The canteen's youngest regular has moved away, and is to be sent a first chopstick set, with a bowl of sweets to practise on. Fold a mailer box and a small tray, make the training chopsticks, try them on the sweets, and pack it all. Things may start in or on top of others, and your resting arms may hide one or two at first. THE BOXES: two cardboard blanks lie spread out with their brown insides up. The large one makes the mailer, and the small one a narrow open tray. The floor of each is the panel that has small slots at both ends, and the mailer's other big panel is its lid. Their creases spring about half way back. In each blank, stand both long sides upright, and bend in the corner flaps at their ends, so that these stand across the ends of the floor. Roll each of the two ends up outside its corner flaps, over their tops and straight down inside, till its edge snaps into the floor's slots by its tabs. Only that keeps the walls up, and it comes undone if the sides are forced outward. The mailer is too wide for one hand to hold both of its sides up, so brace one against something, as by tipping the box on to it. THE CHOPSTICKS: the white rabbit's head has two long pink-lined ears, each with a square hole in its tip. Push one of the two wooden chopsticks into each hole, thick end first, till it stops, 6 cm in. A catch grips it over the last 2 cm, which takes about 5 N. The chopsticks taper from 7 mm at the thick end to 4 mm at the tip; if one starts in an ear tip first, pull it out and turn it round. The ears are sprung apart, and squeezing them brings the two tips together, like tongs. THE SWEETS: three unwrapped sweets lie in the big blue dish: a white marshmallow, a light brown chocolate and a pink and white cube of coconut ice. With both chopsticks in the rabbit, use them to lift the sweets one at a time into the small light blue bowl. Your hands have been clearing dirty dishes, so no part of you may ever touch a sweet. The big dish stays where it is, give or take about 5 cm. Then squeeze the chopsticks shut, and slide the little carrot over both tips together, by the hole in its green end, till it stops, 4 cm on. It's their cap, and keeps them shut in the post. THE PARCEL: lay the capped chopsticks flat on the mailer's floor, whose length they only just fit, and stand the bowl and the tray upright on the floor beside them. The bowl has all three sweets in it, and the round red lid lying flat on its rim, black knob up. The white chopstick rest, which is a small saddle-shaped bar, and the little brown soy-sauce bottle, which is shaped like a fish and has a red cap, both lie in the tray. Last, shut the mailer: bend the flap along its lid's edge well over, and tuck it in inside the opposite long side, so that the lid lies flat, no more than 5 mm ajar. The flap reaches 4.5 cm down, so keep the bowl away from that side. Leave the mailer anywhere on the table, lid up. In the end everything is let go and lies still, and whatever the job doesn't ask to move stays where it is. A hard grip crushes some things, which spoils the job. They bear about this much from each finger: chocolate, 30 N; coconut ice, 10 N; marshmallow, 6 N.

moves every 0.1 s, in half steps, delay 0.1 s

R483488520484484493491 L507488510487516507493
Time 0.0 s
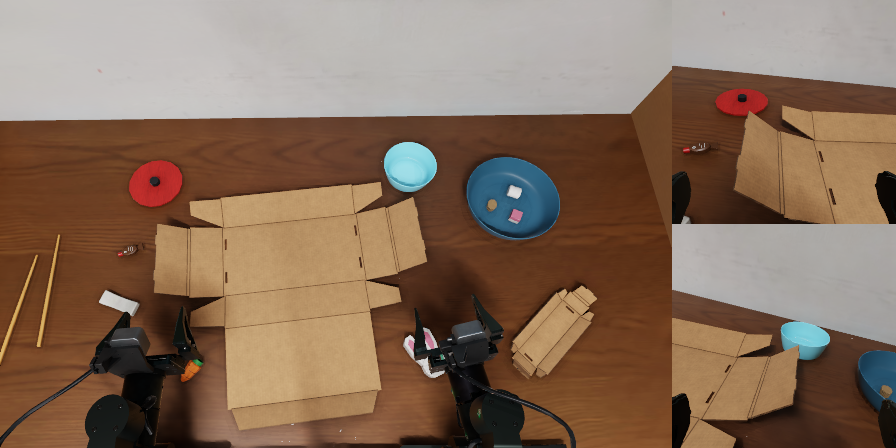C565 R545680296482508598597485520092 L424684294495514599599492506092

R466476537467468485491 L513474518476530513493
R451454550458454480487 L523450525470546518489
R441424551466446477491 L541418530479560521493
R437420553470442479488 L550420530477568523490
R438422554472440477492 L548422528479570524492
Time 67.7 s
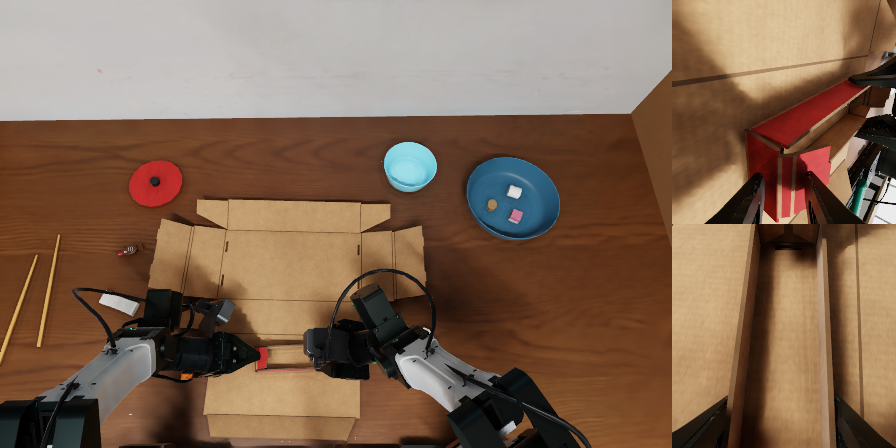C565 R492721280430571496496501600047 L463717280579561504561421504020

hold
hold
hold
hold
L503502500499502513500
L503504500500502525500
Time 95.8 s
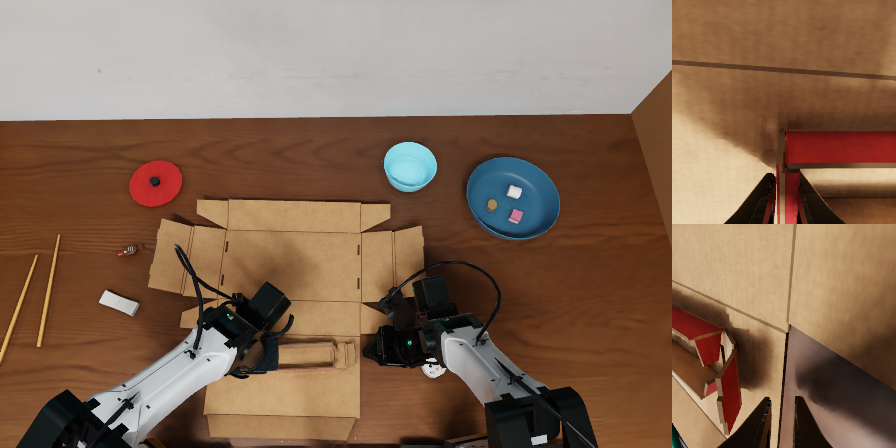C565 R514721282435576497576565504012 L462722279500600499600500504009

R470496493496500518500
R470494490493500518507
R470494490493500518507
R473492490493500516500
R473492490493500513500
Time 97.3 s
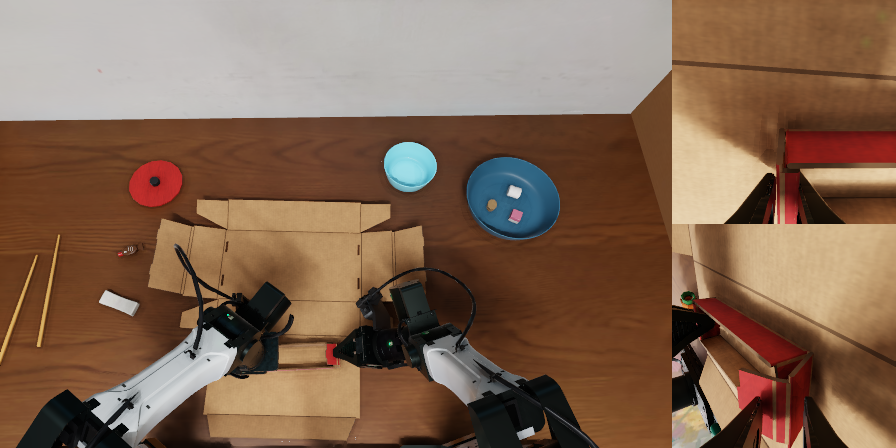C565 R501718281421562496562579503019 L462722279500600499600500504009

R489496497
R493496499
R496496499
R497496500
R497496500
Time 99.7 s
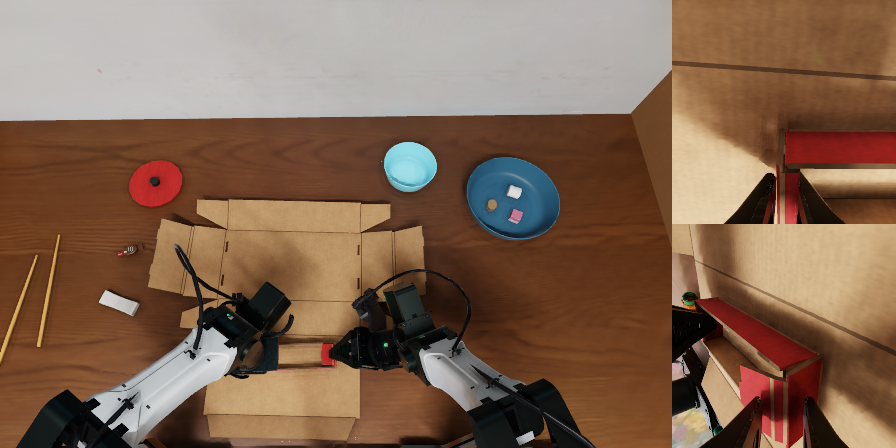C565 R499717281422562496562578502020 L462722279500600499600500504009

R506502503500500494500 L501500499500500500519
R503504506501500482500 L500476500501500501511
R500506508504500470500 L497450500
R500504520508502460500 L501428504
R502504530513506456500 L509414514507500496500
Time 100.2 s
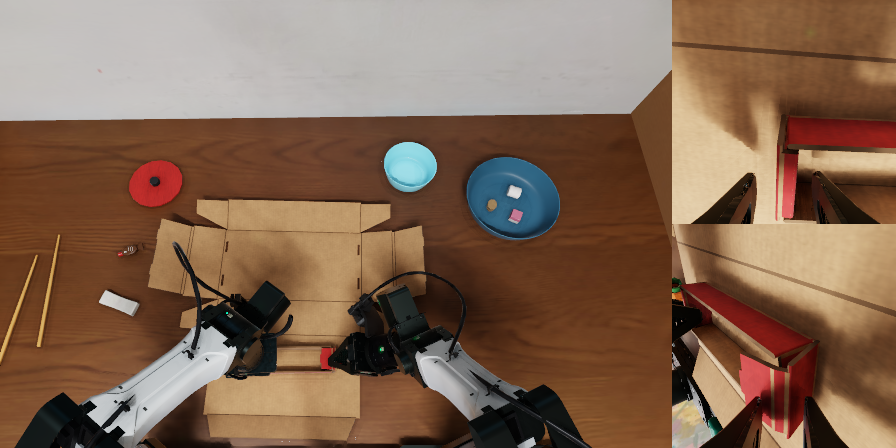C565 R499718277427568491568573501020 L461718278498600496600502504027

R504506533511508455500 L490424513508500480500
R507506533511508458500 L473442510508500469500
R509506534511508466500 L469458503506502472500
R509506534511508469500 L470476487500508475500
R510506532510508470500 L473488479496510479500
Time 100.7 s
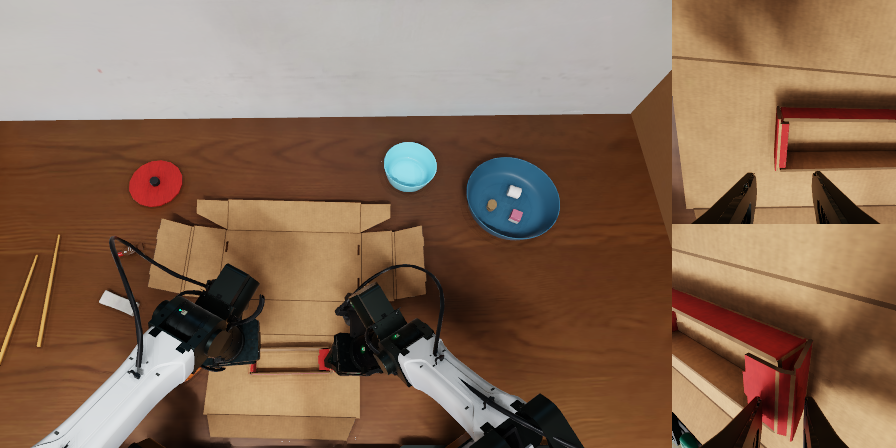C565 R498718277444582492582557504020 L459705282513599503599487508027

R509506531508508472500 L473488479496510479500
R509508528507508476500 L479488482499510482500
R509510525507508479500 L484492482499510484500
R509510525506506480500 L487496482499508487500
R510512524506506472500 L491500483497508492500
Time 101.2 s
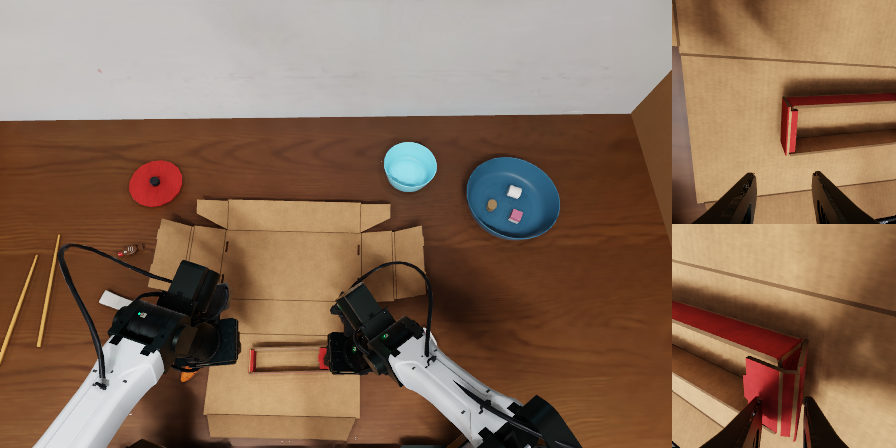C565 R497718278452588494588548505020 L454702281525597503597475507027

R509512523504506462500 L494502483496506496500
R510514524506506455500 L497504483496506499500
R510516527508506452500 L496504484
R511516528511506452500 L494504486
R513518530511508452500 L494504486
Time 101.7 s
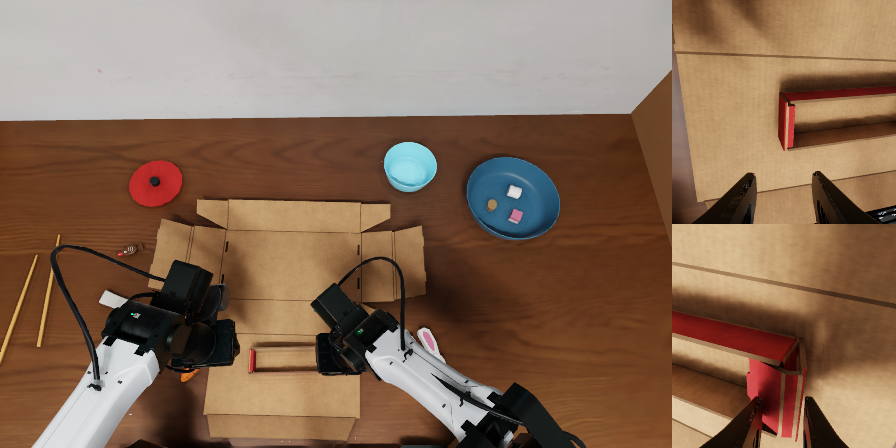C565 R497719277471595493595529506020 L454701280528596502596472505027

R516518530511508449500 L494504489
R517520528511508449500 L494506489
R517516531513506462500 L494504489
R518512530511506475500 L494506486
R517506528511506483500 L494506486
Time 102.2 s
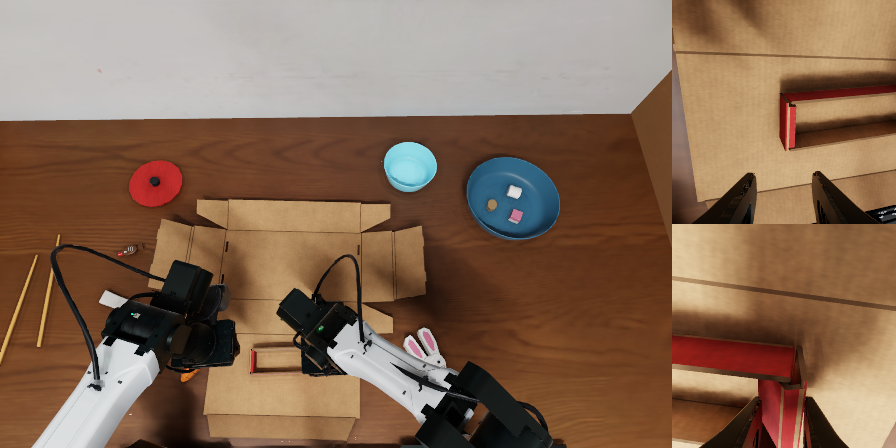C565 R496721278493600495600507506020 L454701280528596502596472504027

R511504525510504487500 L494506486
R510504524508504489500 L494506486
R509504523507504490500 L494506486
R507504521506502489500 L494504489
R507504521506502489500 L496502493
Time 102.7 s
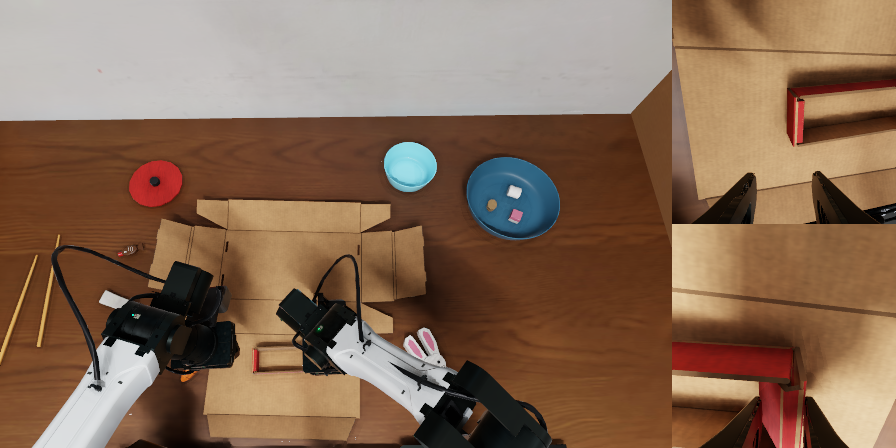C565 R497721278496600496600505505020 L454702279527596501596473504027

R507504521507502490500
R507504521507502490500
R507504521506502491500
R509504520506502491500
R509504520504502490500
R509504520504502490500
R507504521506502491500
R507504521506502491500
R507504521506502491500
R509504520504502490500
R509504520504502490500
R507504521506502491500
R507504521506502491500
R507504521506502491500
R509504520506502491500
R509504520504502490500
R509504520504502490500
R509504520506502491495
R509504520506502491495
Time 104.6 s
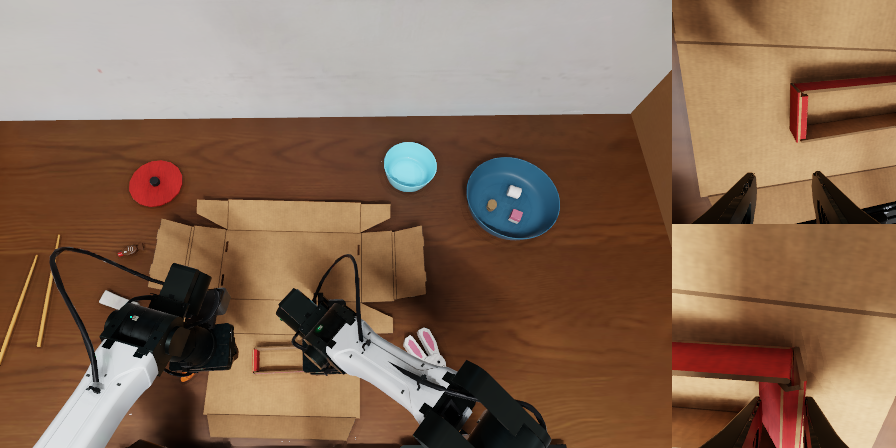C565 R497721278496600496600504505019 L453702279527596500596473504027

R511504520506502491492
R513504518504502490494
R514504520504502490494
R514504520506502491500
R514504520506502491500
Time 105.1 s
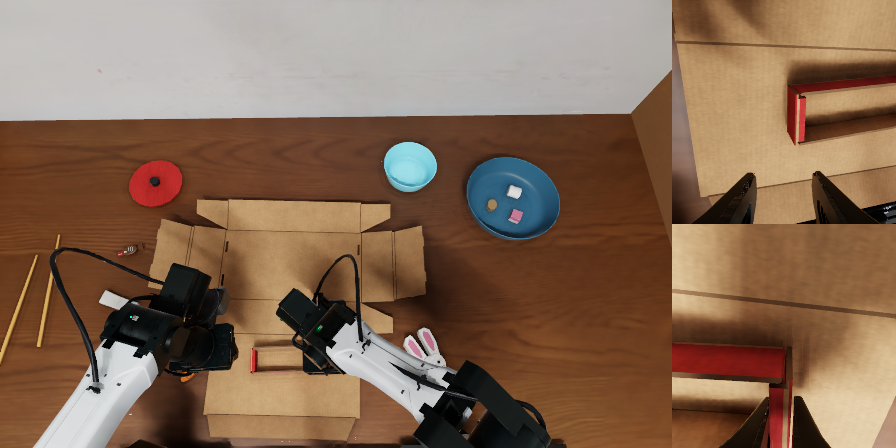C565 R497721278496600496600504505009 L453702279527596500596473504027

R514504517504502490500
R514504517504502490500
R513504518504502490500
R513504518506502491500
R511504520506502491500
R513504518504502490500
R514504517504502490500
R513504518506502491500
R513504518506502491500
R514504517504502490500
R514504517504502490500
R513504518504502490500
R513504518506502491500
R513504518506502491500
R513504518504502490500
R514504517504502490500
R513504518506502491500
R513504518506502491500
R514504517504502490500
R514504517504502490500
R513504518504502490500
R513504518506502491500
R513504518506502491500
R513504518504502490500
R514504517504502490519
R513504518506502491519
R513504518506502491511
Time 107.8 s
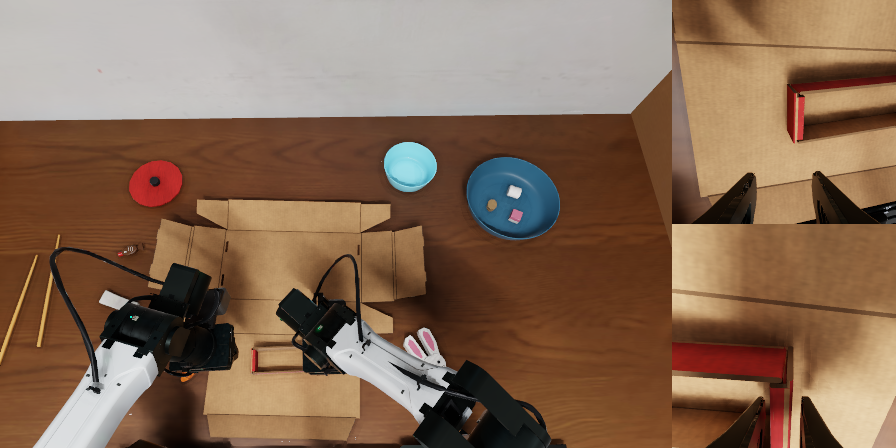C565 R497721278496600496600504505022 L453702279528596500596473504027

R514504517504502490500
R514504517504502490500
R513504518504502490500
R513504518506502491500
R513504518506502491500
R513480516504502490500
R513456513504502490500
R503434520508502494500
R494420528514502500500
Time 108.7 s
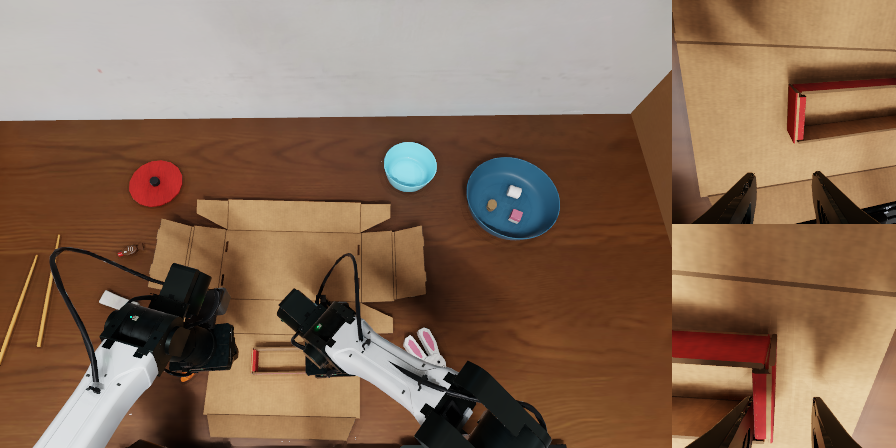C565 R500719277500600493600500505027 L453702279528596500596472504027

R531428525518494501516
R572444518521484501516
R620462512523472500528
R656480505523464494520
R668488501521456490521
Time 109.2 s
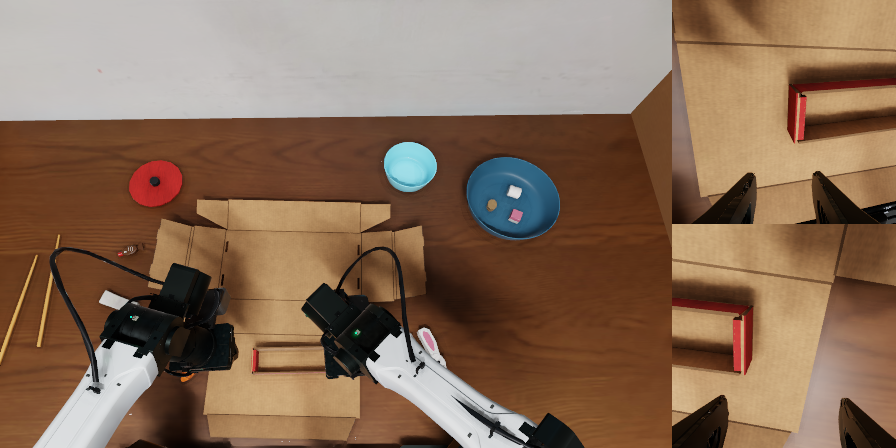C565 R510706277493600502599506510058 L453702279528596500596472504027

R668488498521450490513
R665490495520446491506
R661490491518442490500
R603496490510448490500
R545500491503454492500
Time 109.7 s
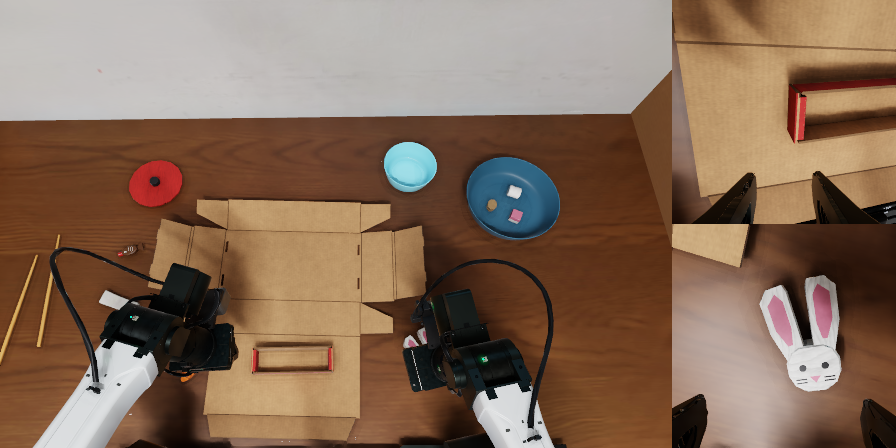C565 R544703276493599516597503526075 L453702279528596500596472504027

R510506493497466494500
R510506493496482496500
R510506493496492496500
R511506494496496496500
R511506494496498496500
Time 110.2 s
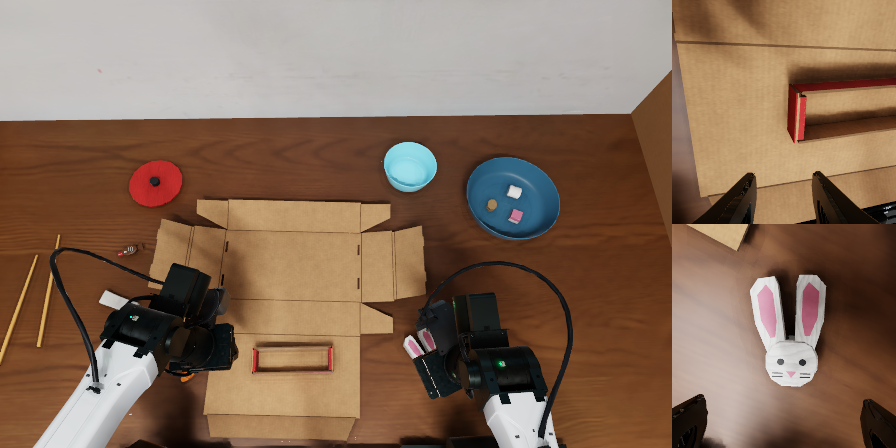C565 R546703276491598517591501542075 L453702279528596500596472504027

R511504494496500496500
R510504496496500496500
R510504496496500496500
R511504494496500496500
R510504496496500496500
R510504496496500496500
R511504494496502496500
R511504494496502496500
R510504496496500496500
R510504496496500496500
R511504494496500496500
R511504494496502496500
R510504496496500496500
R510504496496500496500
R511504494496500496500
R510504496496502496500
R510504496496502496500
R511504494496502496500
R510534496496502496500
R510560496496502496500
R510556493493502496500
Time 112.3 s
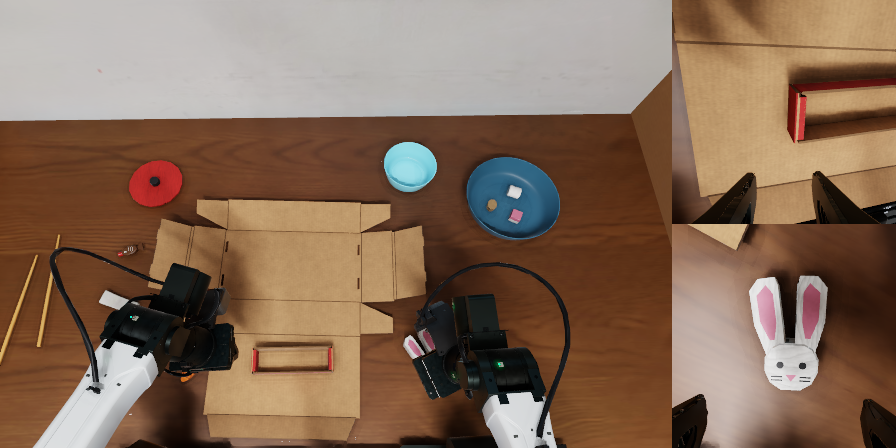C565 R546705276491598518590500543075 L453702279528596500596472504027

R511552491491502494500
R511550497493502496500
R511552494493502496500
R511540491493502496500
R510532493493502496500
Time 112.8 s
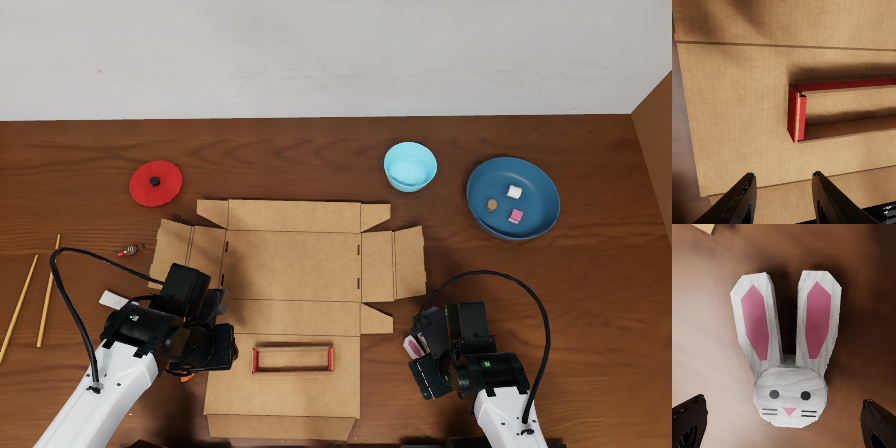C565 R546716276491598517591501542075 L453702279528596500596472504027

R510528496493502496500
R510528496493502496500
R510522493493502496500
R510520493494502494500
R510522496494502494500
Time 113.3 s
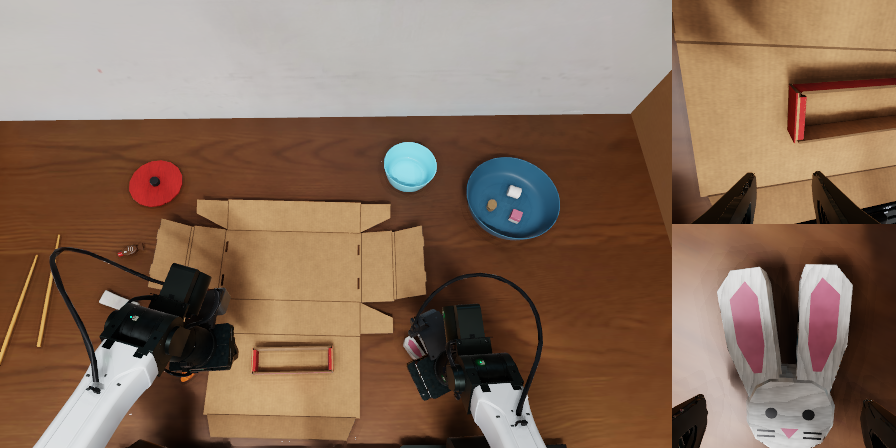C565 R546720276491598517591501542075 L453702279528596500596472504027

R510524496494502494500
R510524493493502496500
R510518493493502496500
R510512493494502494500
R510508496494502494500
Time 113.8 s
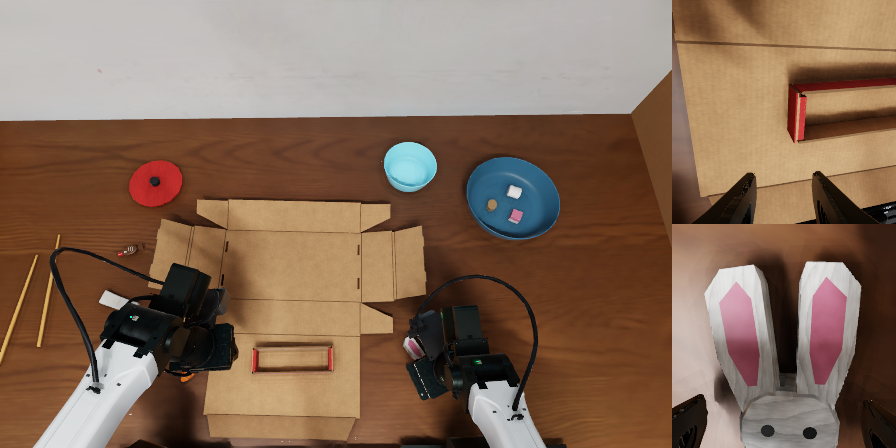C565 R546722277491598517591501542075 L453702279528596500596472504027

R510508496496502496500
R510508496496502496500
R510508496496502496500
R510508496494502494500
R510506496494502494500
R510506496496502496500
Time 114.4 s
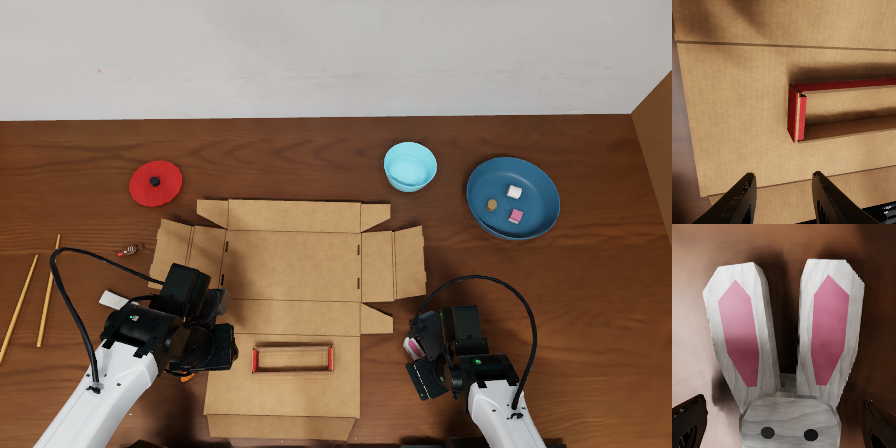C565 R546723276491598516591501542075 L453702279528596500596472504027

R510504499
R510504499
R508504497
R508504497
R508504497
R508504497
R508504497
R508504497
R507502499
R506500500
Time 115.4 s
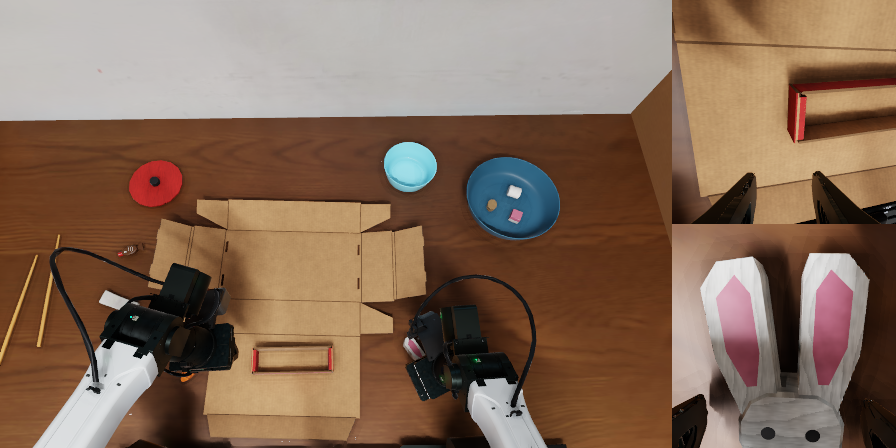C565 R546723276491598515591502542075 L453702279528596500596472504027

R506500500
R506500500
R506500500
R506500500
R506500500
R503500500
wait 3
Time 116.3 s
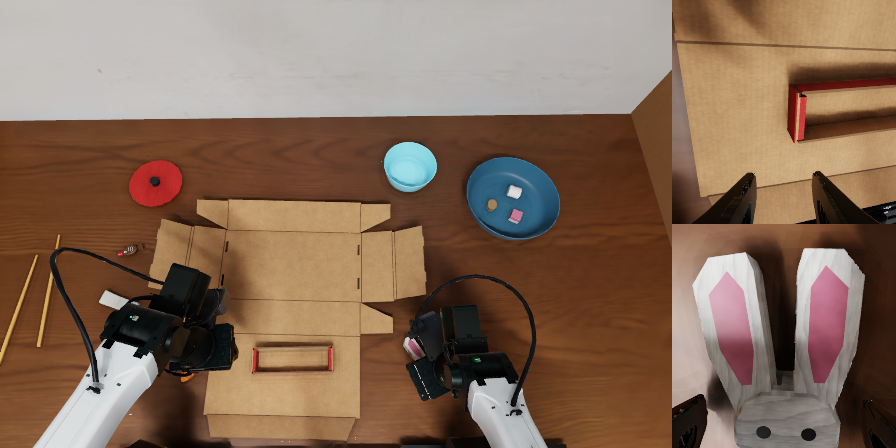C565 R547723276492599515591501542075 L453702279528596500596472504027

R500500500500500500460
R500500500500500500460
R500500500500500500460
R500500500500500500460
R500500500500500500460
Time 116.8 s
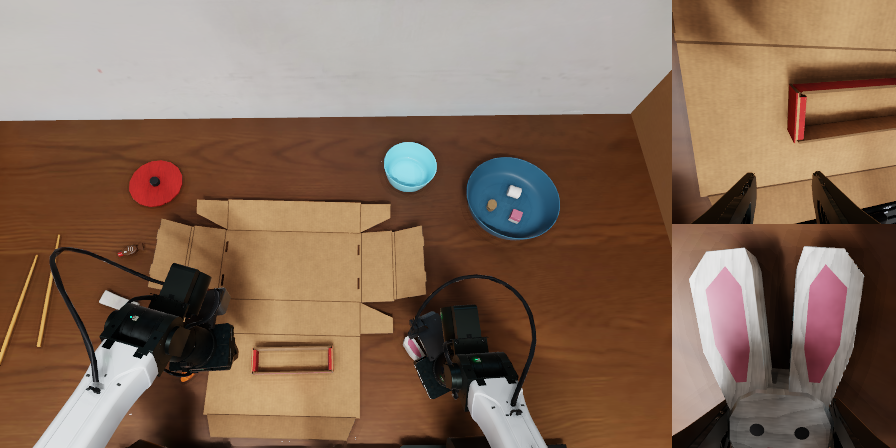C565 R547723276493599515591501542043 L453702279528596500596472504027

R500500500500500500460
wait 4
R500486500 L506508500501500504500
R500474500 L511516500501500510500
R500454506 L513524499499500516500
R499438516507500501490 L511528503499498518500
R504420544511500500490 L507530504499496521500
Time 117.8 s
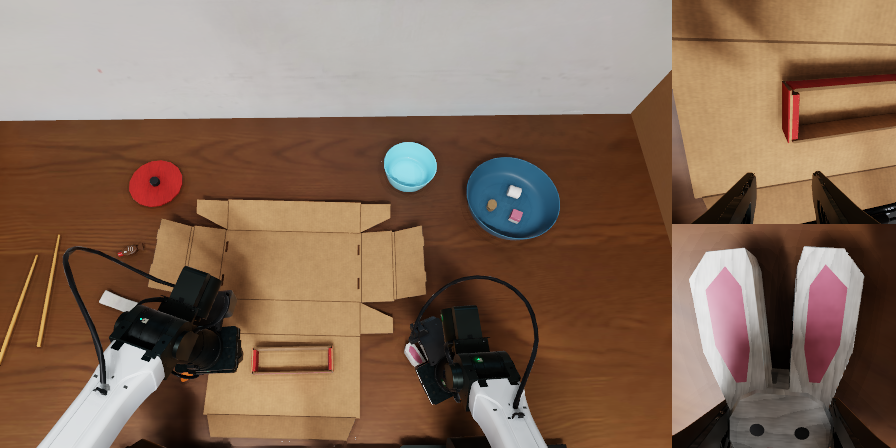C565 R547721272493599509591503542044 L456703278525597500597475502027

R509412562514500500490 L504528504500494520500
R512414568513500499490 L501526504500494520500
R520428571508500500490 L500526506499496518500
R526436576508500500490 L501526504500496517500
R530440581508500500490 L504524507501496516500
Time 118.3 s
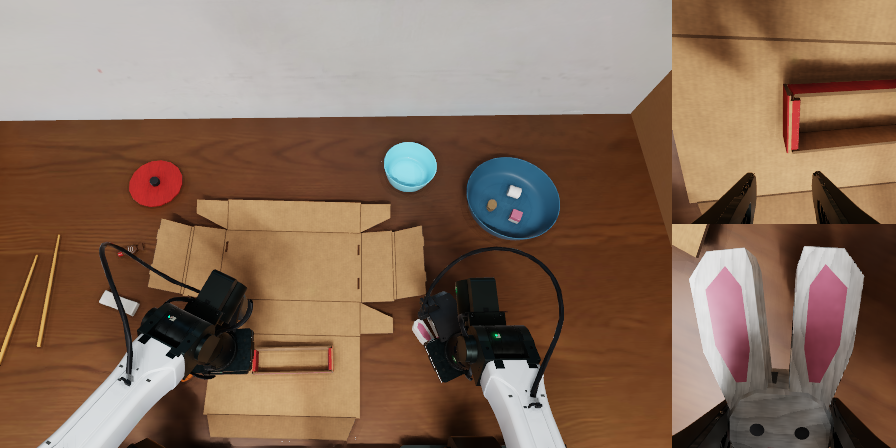C565 R550707282494599512592501539044 L458707278517599498599483502027

R521452564506498500490 L501518507503498514500
R527466566506498500490 L500520506501498516500
R536476572 L503520506501498516500
R544480580506500500490 L504522507501498516500
R533480566507498501490 L503518508503498514500
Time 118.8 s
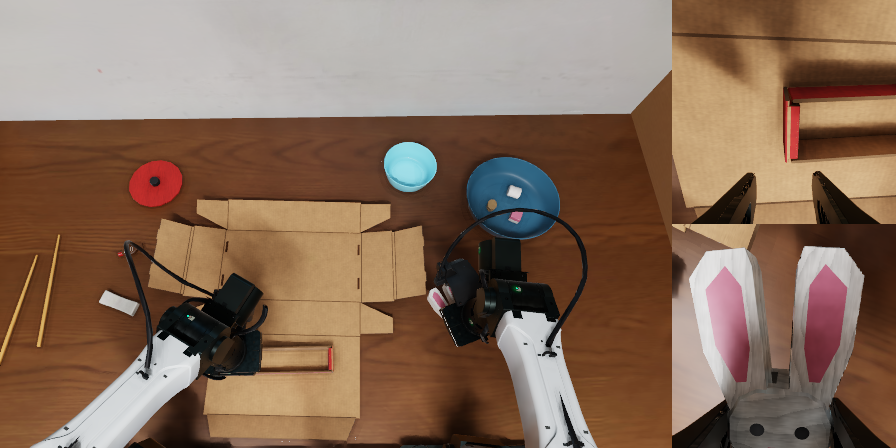C565 R557702295495599511593501537044 L459710277510599497599490502027

R534492568510498501490 L504516510503498514500
R540502571510500501490 L506516511503498514500
R548512576508500503490 L507518513504498516500
R536506561507498504490 L507512516506498511500
R534516556508498503490 L506506517507498507500
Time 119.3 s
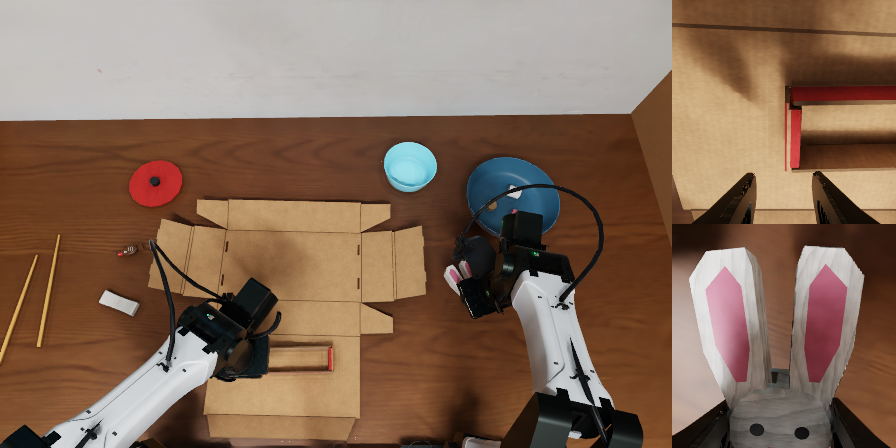C565 R566705306496599511594500534044 L460713276503600495600497502027

R537526559510500504490 L504500518509498506500
R540534559507500504490 L504500518507498504500
R531526545506500503490 L504500516507498504500
R519522538508498503490 L504500516507500504500
R510520532508498503490 L504500516507500504500
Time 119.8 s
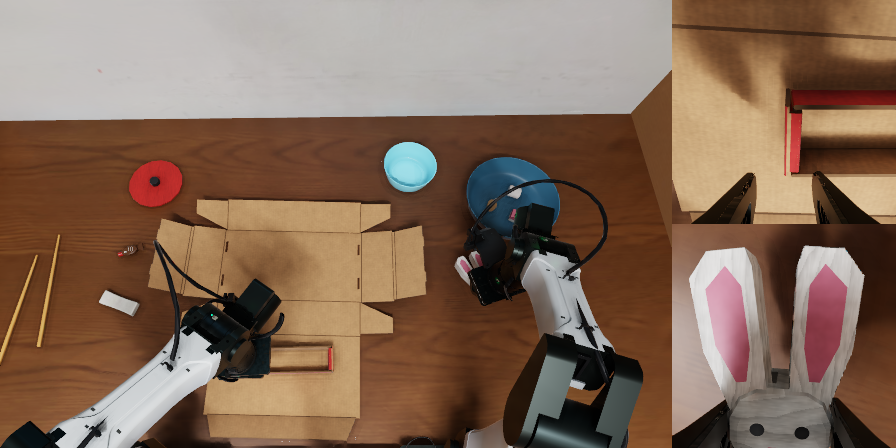C565 R574714313496599512595500533044 L460714276502600496600498503027

R506524525507498504490 L504500516506500503500
R501520516504498504490 L504500516506500503500
R499518510504498504490 L504500516506500503500
R496520504 L504500516506500503500
R493524499 L504500516506500503500
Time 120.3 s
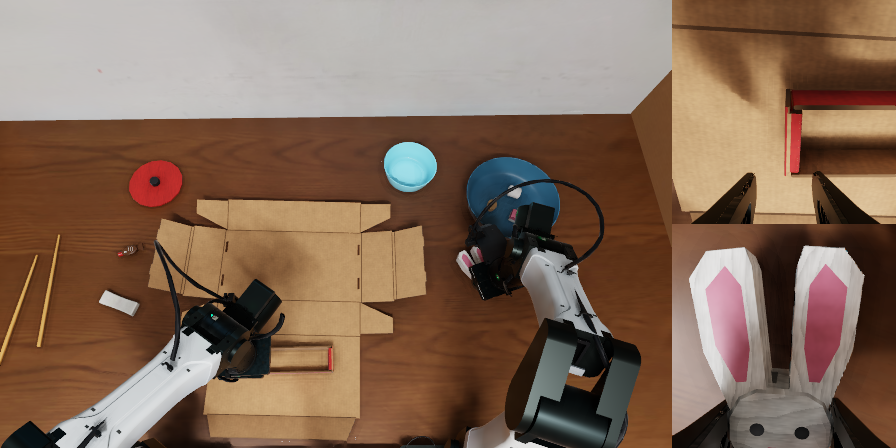C565 R576718317497599516594498533044 L460714276502600496600498503027

R492524497499498507490 L504500516506500503500
R493522499500498506490 L504500513
R493522501 L504498513
R494518500 L504496510
R493514499 L506494508
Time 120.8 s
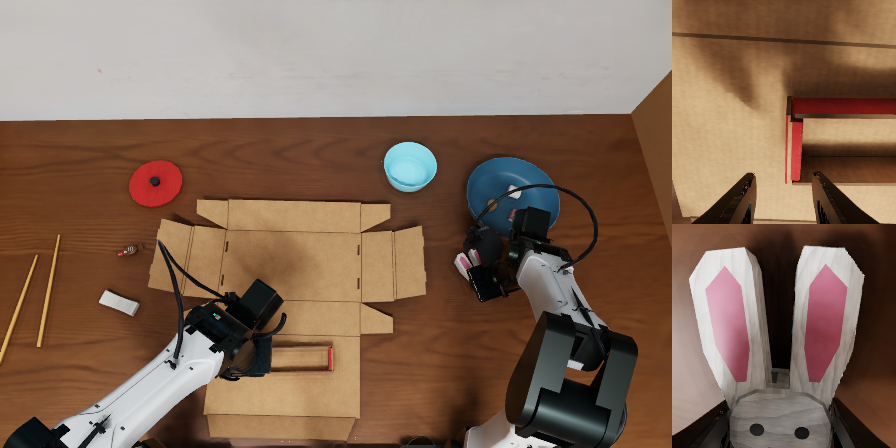C565 R576722317497599516594498533044 L460714277500600497600500503027

R493508499 L506494508
R494506500 L506494508
R494506500 L504496507
R494504500 L504496507
R494504500 L504496507
R494506500 L504496507
R494504500 L504496507
R494504500 L504496507
R494504500 L504496507
R494504500 L504498504
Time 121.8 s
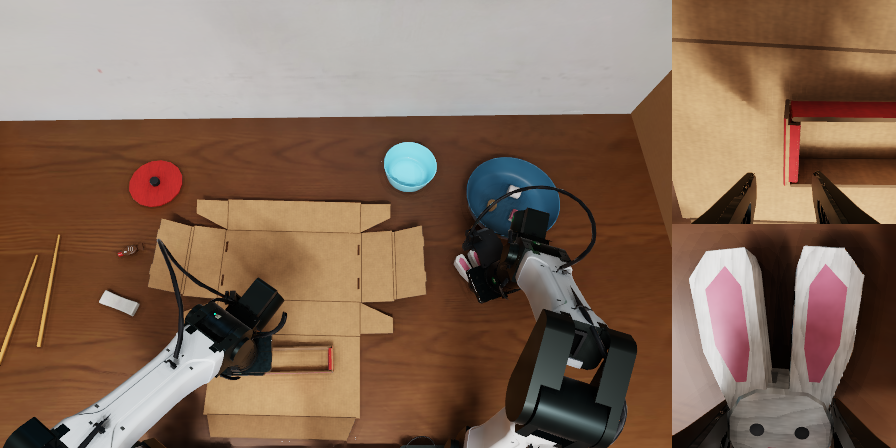C565 R576722317497599515594498533044 L460714278500600498600500503027

R493504501
R496504501
R496504501
R497504500
R497504500
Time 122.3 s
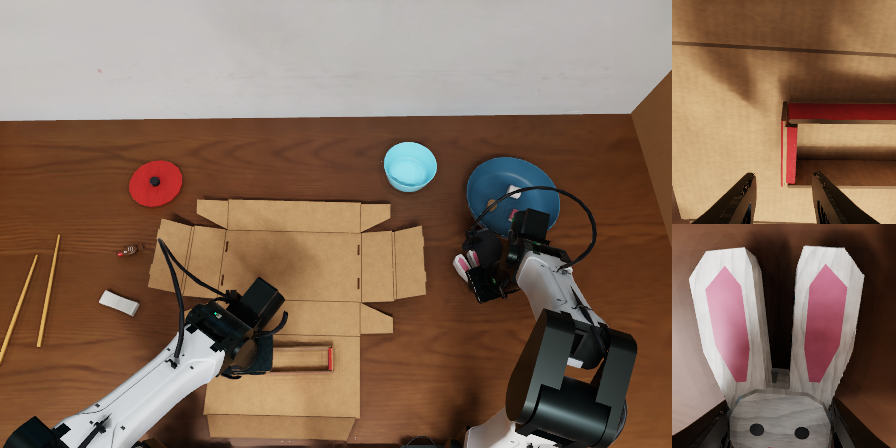C565 R575723317495599516594499534044 L461714278500600498600500503027

hold
hold
hold
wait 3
R500498500500500500524
R500500500500500500524
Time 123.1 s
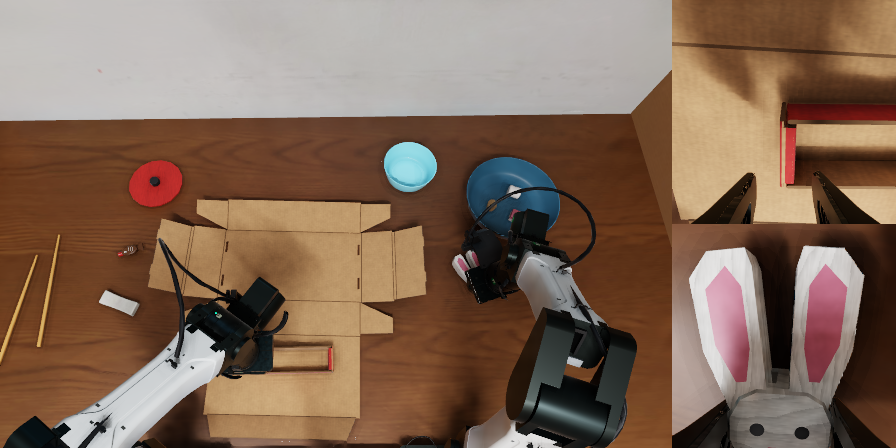C565 R575723317494599516594500534044 L461714278500600499600500503027

R500500500500500500521
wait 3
R501486499
R500474500
R501456501
R504438510
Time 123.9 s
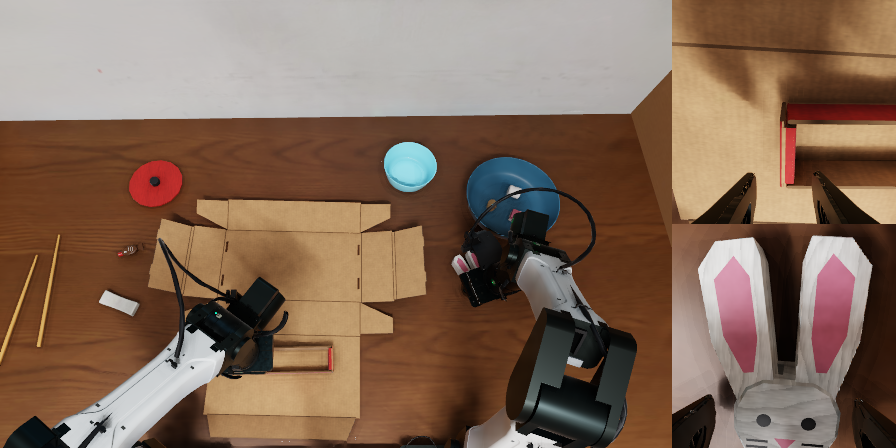C565 R574723315493599513594502534066 L461714278500600499600500503027

R509412523510500496500
R510392530514500494500
R510382532517500494500
R510382530517500494500
R509412525514500494500
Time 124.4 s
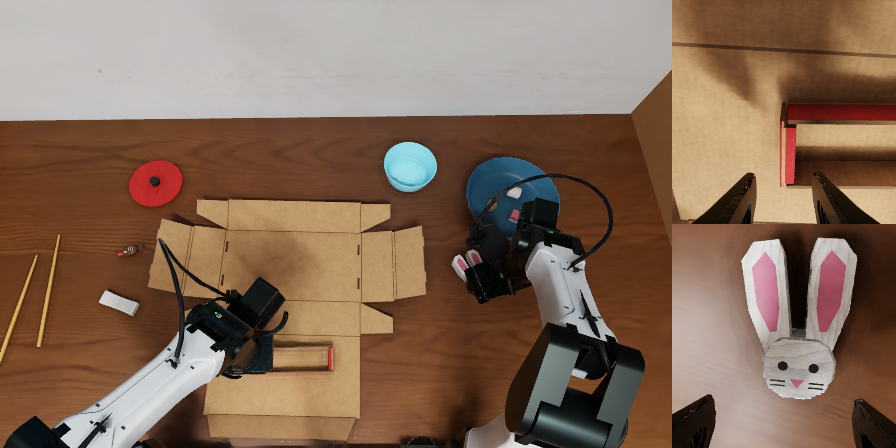C565 R574712314492599509594504534066 L461714278500600499600500503027

R509438523514502494500
R506458517513502496500
R506464514510500496500
R504464513510500496500
R504464513510500496500
R506464514510502496500
R504462513510502496500
R504464513510502496500
R506464514510500496500
R506464514510500496500
R506464514510500496500
R506462514511502497500
R506464514510502496500
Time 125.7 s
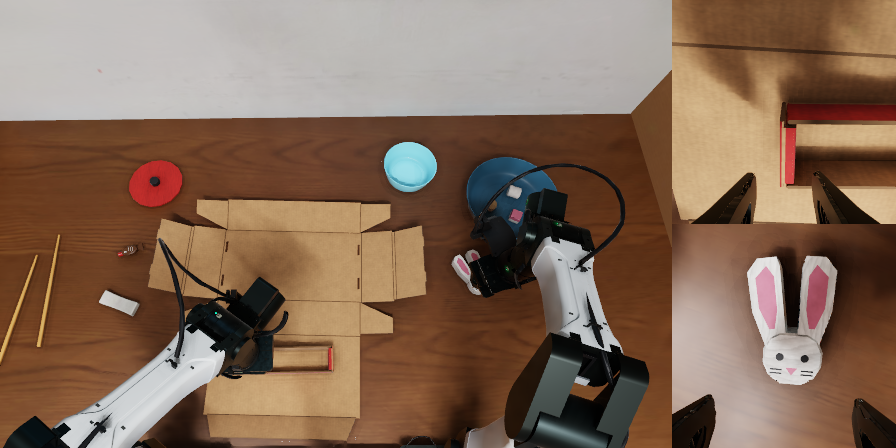C565 R574707316493599511594503534066 L461714278500600499600500503027

R504468513510500496500
R503472511508500497500
R503472508508500497500
R503472508508500497500
R503472508508500497500
R503474508508500497500
R503474508507500499500
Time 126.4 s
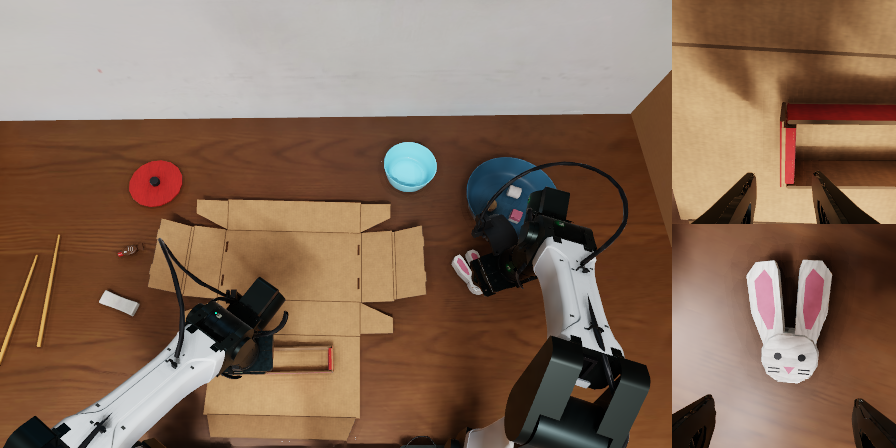C565 R575706316493599512594503534066 L461714278500600499600500503027

R503474508506500497500
R503474508508500497500
R503474511508500497500
R501476507506500497500
R501476507506500497500
R503476508508500497500 L500512500
R501476510508500497500 L501522501
R501476507506500497500 L499522496
R501476507506500497500 L493526487496500504500
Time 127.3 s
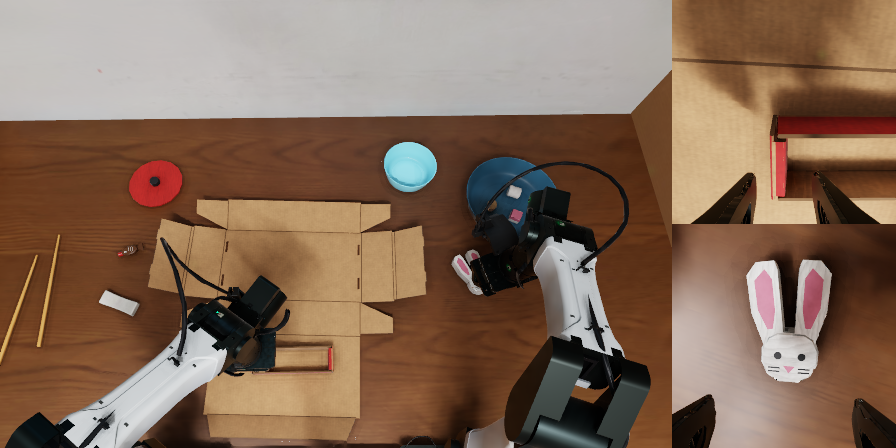C565 R575705316493599512594503534066 L462715280502600501600498503027

R503476508508500497500 L490528484496500504500
R501476510508500497500 L487534482493500504500
R501476507506500497500 L484528479492498506500
R501476507506500497500 L484528479492498506500
R503476508508500497500 L486528480493500504500
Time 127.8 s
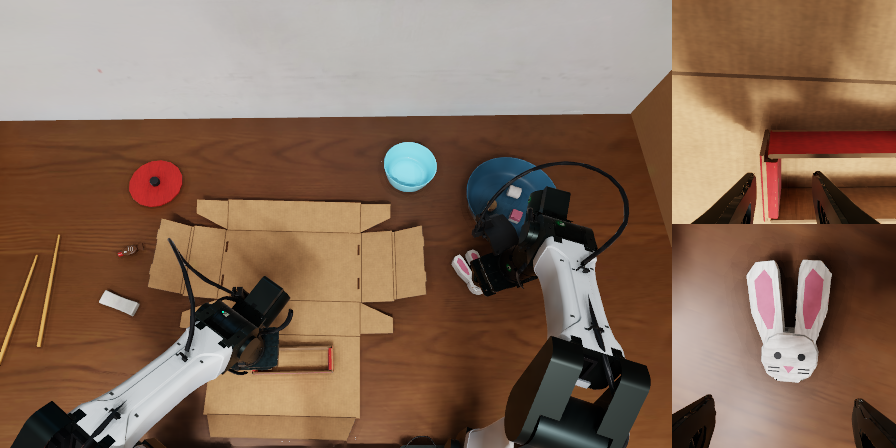C565 R575705316493599512594503534066 L463717281502600501600498502027

R503476511508500497500 L487532479493500504500
R501476507506500497500 L486534477493500504500
R501476507506500497500 L486534477493500504500
R503476508508500497500 L486534477493500504500
R501476510508500497500 L486534477492500506500
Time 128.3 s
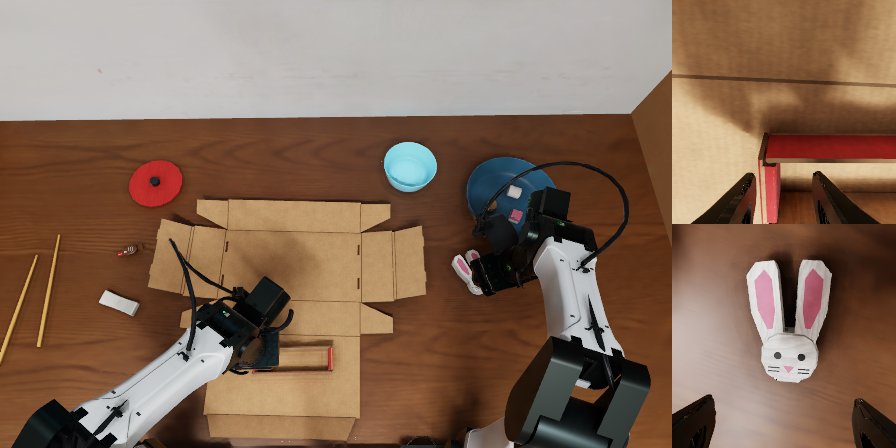C565 R575705316493599512594503534066 L463718281502600502600498502027

R501476507506500497500 L484534476492500506500
R501476507506500497500 L483528472490500507500
R503476508508500497500 L486516477493500504500
R503476508508500497500 L487514479494500503500
R501476507506500497500 L486514480494498503500
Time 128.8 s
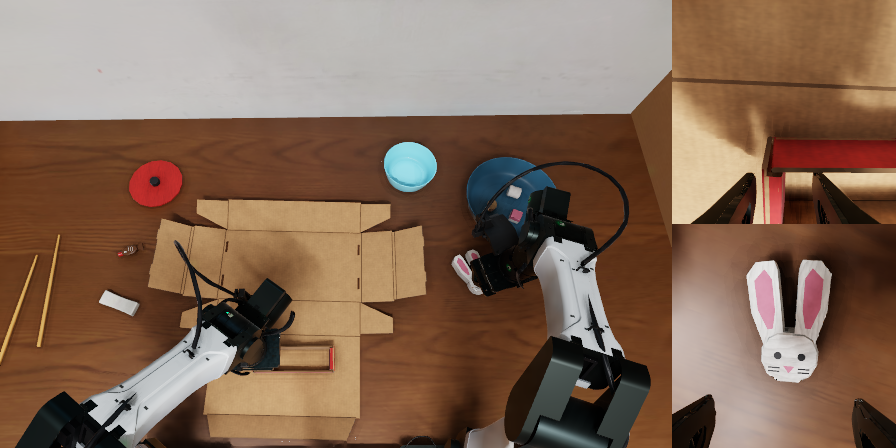C565 R575705316493599512594503534066 L463720281502600501600498502028

R501476507506500497500 L486514480494498503500
R503476508508500497500 L486514480494498503500
R501476510508500497500 L486514480494498503500
R501476507506500497500 L486514480494500503500
R501476507506500497500 L486512480494500503500
R503476508508500497500 L486512480494500503500
R501476510508500497500 L486512480494498503500
R501476507506500497500 L486512480494498503500
R501476507506500497500 L486512480494500503500
R503476508507500499500 L486512480493500504500
R501476510508500497500 L486512480494500503500
R503476508508500497500 L486512480494500503500
R501476507506500497500 L486512480494498503500
R501476507506500497500 L486512480494498503500
R503476508506500497500 L486512480494500503500
R501476510508500497500 L486512480494500503500
R503476511508500497500 L486512480494500503500
R501478507506500497500 L482518473494498503500
R501478507506500497500 L477520466494498503500
R501478507506500497500 L480516469
R503478508506500497500 L487506482
R503476508507500496500 L493502487
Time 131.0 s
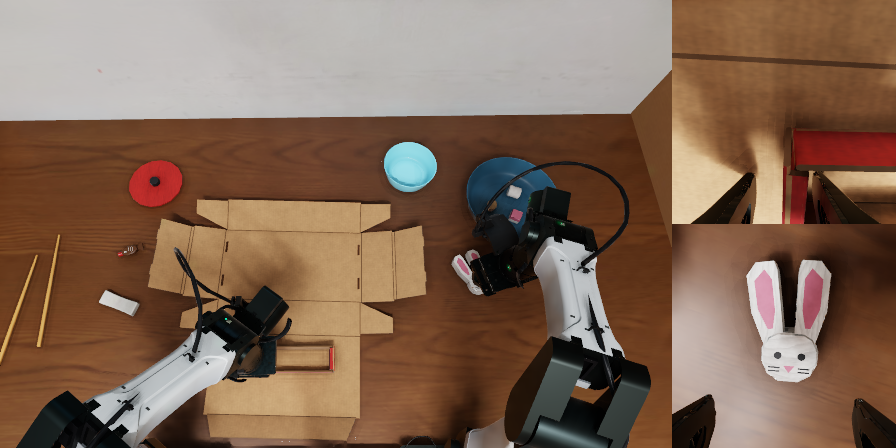C565 R575705316493599512594503534066 L461723278500600499600500502028

R503478508508500497500 L493502487
R501480507506500497500 L496498493
R501482507506500497500 L500496497
R501484507 L503494503
R501484507 L506490506
R501484507 L507490507
